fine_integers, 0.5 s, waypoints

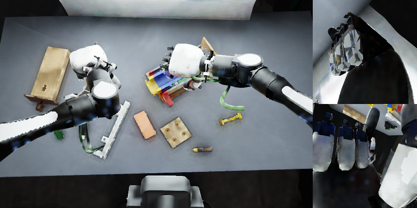R 471 -46 96, -37 36 -85, -50 -86 -15, 38, tips 38 104 70, 40 42 77, 25 72 4, 39 72 -9, 55 69 -26. L 469 181 130, 27 -44 -85, 86 51 1, 74, tips 24 -120 73, 30 -23 76, 17 -69 6, 32 -69 -7, 46 -70 -20. Camera 155 8 867, 29 2 -96, 0 -100 -2
47084,-4636,9550,-27036,6707,6775,3816,3818,10369,6984,4011,4155,7700,2505,7232,408,3947,7228,-865,5452,6883,-2556,46918,18123,12988,13170,22875,-3513,7413,2401,-12024,7265,2981,-2258,7568,1746,-6876,593,3159,-6903,-743,4587,-6973,-2045

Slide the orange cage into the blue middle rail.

39437,847,8250,-29894,-506,3435,5313,3788,10727,7030,3988,3801,7795,2505,7232,408,3947,7228,-865,5449,6883,-2559,47005,18375,13034,13091,22919,-3496,7868,2401,-12025,7265,2990,-2316,7558,1744,-6876,591,3156,-6903,-746,4588,-6973,-2045
